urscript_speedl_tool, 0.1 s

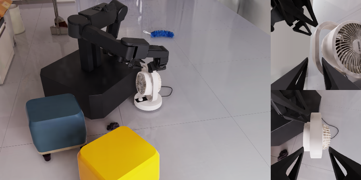R 129 959 1646, -24 79 56, 92 -1 40, 70. L 52 964 1731, 94 29 -17, -31 94 -14, 38. Camera 1299, 0 56 83, 100 0 0

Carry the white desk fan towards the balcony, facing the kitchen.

speedl(in_tool([0.006, 0.002, 0.009, 0.05, -0.01, -0.03]), a=5) # right
rq_move(72) # right
speedl(in_tool([-0.002, -0.007, 0.023, 0.00, 0.00, 0.00]), a=5) # left
rq_move(159) # left
